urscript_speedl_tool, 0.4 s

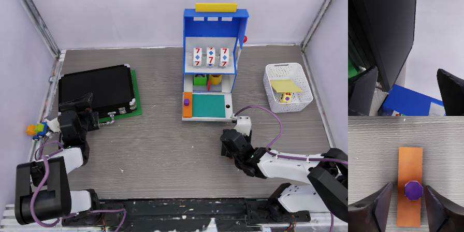R 195 946 412, 2 65 76, 100 0 -2, 45. L -325 847 528, -19 36 91, -7 -93 36, 84. Camera 970, -2 87 49, 100 2 0

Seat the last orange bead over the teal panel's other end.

speedl(in_tool([0.000, 0.001, 0.002, 0.00, 0.00, -0.01]), a=5) # right
rq_move(193) # right
speedl(in_tool([0.000, -0.001, 0.000, 0.01, 0.00, 0.00]), a=5) # left
rq_move(9) # left
